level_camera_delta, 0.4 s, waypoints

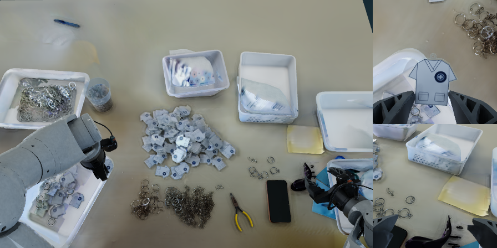R 420 1041 306, -28 59 76, 93 -1 36, 79. L -270 1013 324, 0 100 -1, 52 -1 -85, 36. Camera 1190, 0 91 43, 100 0 0

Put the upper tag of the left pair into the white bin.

L473477498501502500464
